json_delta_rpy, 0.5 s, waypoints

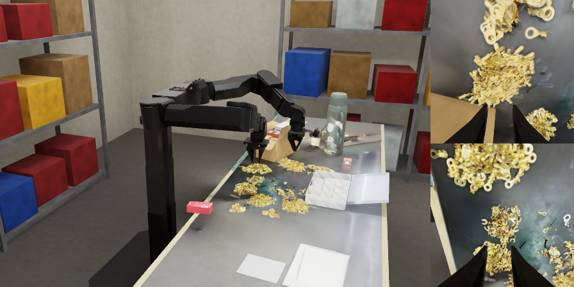R 463 45 95, -1 0 -100, 100 5 -1, 28. L 597 255 96, -1 0 -100, 1 -100 0, 29. Base. Camera 919 -1603 792, -35 87 -34, 93 37 0

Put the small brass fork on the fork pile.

{"right": {"position": {"x": 3.5, "y": -4.3, "z": 2.7}, "grip": 0.30}, "left": {"position": {"x": -0.1, "y": 0.2, "z": -0.5}, "rotation": {"roll": 0.2, "pitch": 0.0, "yaw": 0.4}, "grip": 0.30}, "base": {"forward": 0.0, "left": 0.0, "turn_left": -0.1}}
